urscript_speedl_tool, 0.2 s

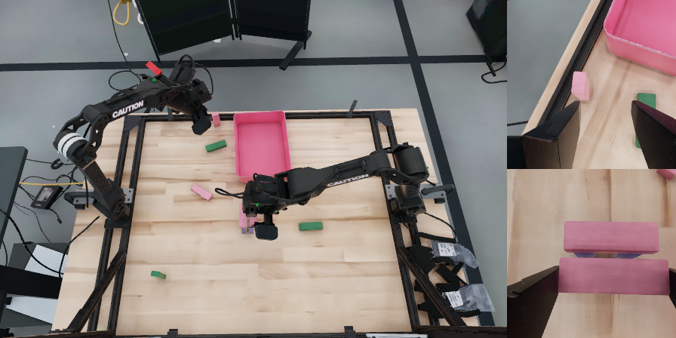R -6 935 288, -46 89 0, -1 0 100, 73. L -168 908 623, 47 85 25, 43 3 -90, 35. Camera 1036, -1 91 42, 100 1 0

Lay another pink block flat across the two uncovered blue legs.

speedl(in_tool([-0.002, 0.000, 0.002, 0.02, -0.02, 0.03]), a=5) # right
rq_move(56) # right
speedl(in_tool([-0.024, -0.068, 0.054, 0.17, 0.08, -0.39]), a=5) # left
rq_move(142) # left
